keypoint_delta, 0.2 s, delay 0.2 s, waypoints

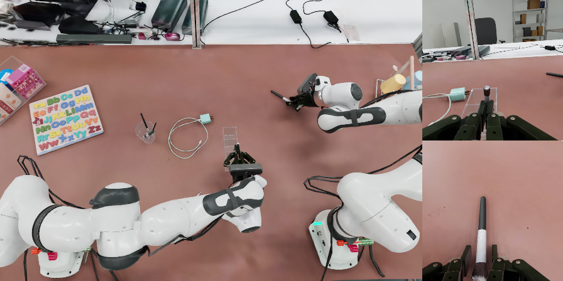R 405 1204 785, -50 76 40, 62 0 78, 32. L 122 1111 490, -8 20 98, 99 8 7, 6. Camera 1220, 1 90 43, 100 -1 0

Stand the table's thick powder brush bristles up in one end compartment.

R501498499521500524480500473 L500500500519502501481498499
